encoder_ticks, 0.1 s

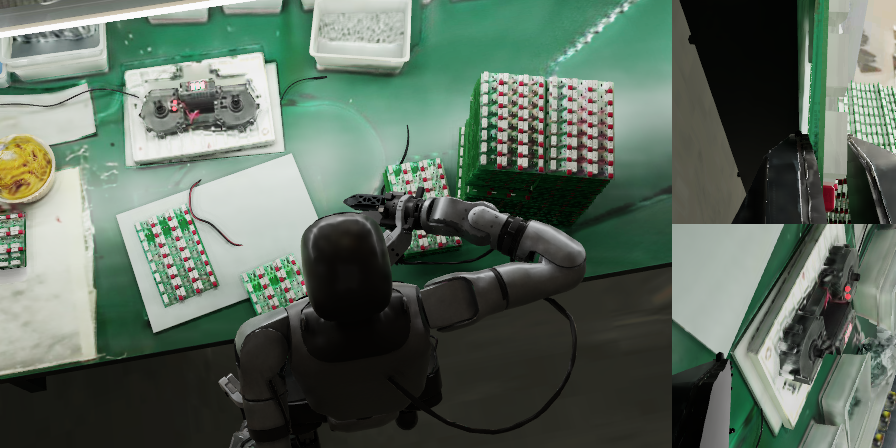R joints -24 -81 33 -41 -21 -11 15, 222 -43 172, 39 80 -46, 22 41 89, 49. L joints 51 8 8 9 -62 25 -73, 31 123 10, 91 -42 -8, 7 -3 100, 9. Camera -271 75 1504, 33 -6 -94, -17 -99 0
1778,1131,2418,1580,1814,1923,2222,49,2623,2139,2143,2151,1343,2327,1214,9

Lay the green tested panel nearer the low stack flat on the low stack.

1778,1131,2418,1580,1814,1923,2222,50,2652,2140,2144,2097,1328,2346,1249,0
